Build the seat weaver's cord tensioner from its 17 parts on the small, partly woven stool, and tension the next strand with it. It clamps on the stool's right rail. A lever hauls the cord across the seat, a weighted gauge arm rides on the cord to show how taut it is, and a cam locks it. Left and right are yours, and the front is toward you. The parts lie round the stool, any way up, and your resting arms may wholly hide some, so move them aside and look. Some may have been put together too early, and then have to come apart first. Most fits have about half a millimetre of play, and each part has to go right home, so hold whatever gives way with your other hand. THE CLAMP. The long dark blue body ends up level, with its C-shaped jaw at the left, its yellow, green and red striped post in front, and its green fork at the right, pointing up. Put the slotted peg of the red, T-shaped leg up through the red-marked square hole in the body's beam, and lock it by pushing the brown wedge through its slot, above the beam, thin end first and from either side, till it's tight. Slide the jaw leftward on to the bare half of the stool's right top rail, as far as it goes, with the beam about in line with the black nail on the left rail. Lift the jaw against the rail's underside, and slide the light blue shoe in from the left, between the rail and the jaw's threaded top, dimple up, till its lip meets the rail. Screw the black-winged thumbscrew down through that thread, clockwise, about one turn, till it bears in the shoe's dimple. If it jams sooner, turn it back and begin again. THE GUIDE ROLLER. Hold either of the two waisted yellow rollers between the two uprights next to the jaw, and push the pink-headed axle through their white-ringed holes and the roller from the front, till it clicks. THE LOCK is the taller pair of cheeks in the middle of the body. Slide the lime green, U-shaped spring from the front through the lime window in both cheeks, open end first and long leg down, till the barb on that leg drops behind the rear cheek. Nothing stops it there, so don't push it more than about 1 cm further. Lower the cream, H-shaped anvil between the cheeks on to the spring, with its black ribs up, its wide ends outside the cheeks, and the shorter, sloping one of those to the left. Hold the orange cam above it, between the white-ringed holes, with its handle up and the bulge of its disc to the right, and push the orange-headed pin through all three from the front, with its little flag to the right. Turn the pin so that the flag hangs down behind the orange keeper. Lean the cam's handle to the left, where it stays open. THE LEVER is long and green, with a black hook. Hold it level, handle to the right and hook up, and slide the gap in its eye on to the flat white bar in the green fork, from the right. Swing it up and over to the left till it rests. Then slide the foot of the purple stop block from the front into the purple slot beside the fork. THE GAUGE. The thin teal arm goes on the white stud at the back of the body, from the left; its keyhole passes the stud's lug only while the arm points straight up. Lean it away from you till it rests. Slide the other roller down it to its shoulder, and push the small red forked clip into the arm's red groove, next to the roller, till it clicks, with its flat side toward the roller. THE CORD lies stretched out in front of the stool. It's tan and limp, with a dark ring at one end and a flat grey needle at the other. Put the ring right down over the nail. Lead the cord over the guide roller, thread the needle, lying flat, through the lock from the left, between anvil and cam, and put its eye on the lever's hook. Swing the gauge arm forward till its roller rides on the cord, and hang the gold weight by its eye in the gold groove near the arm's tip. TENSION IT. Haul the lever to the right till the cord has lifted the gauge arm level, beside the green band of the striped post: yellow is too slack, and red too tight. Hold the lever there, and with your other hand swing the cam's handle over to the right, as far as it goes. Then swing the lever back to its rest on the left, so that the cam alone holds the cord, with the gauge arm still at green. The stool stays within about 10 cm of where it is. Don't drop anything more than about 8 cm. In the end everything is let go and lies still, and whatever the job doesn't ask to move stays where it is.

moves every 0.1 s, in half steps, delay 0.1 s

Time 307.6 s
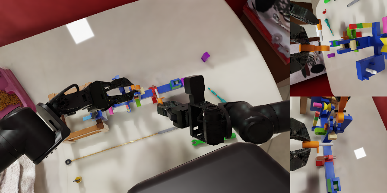C576 R513691291456581539589533531014e624615273 L490674303573557538468480593016e397604212

L501516496
L502518494
L502512494
L501506496
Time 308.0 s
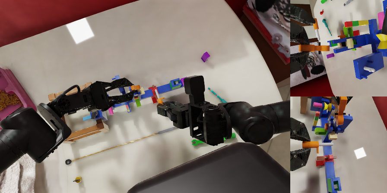C576 R513691291456581539589533531014e624615273 L490677303573557537470478593016e398605213

L501502496
L504502495
L504502495
L503502497
hold
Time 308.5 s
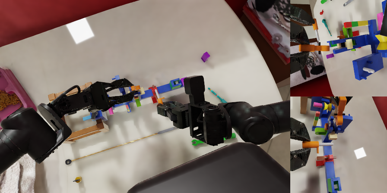C576 R513691291456581539589533531014e624615273 L490677303573557537470478593016e398606213

hold
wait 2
L500508500498500499490
L499516502
L501516498
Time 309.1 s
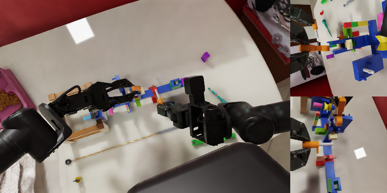C576 R513691291456581539589533531014e624615273 L490679303573557537470479593016e398606213

L501510496
L499504502489500496490
L497504507479500494490
L497504507482502495490
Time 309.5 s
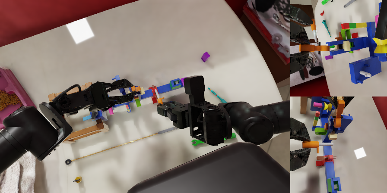C576 R513691291456581539589533531014e624615273 L490680303575558533469487594016e399607215

L497504507484502496490
L496506509482500495490
L496506511481500495490
L498504506488500498490
